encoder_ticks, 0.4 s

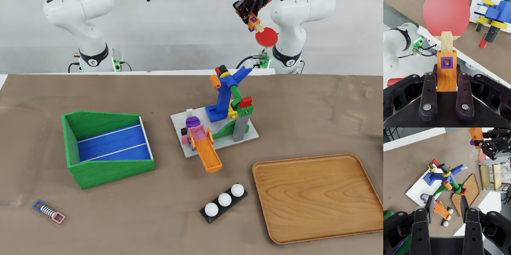R joints 26 -53 2 -138 37 110 -135, 253 -122 436, 9 67 -74, 33 68 66, 42. L joints 5 -43 -37 -120 -25 71 -52, 211 170 334, -25 6 -97, 50 -84 -19, 31. Camera 1030 -45 896, -58 3 -82, 2 100 2
2349,1448,2066,480,2465,3303,517,42,2109,1563,1626,680,1762,2851,1455,31

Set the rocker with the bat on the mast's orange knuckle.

2354,1504,2123,536,2431,3363,472,42,2184,1575,1676,628,1522,2845,1212,0
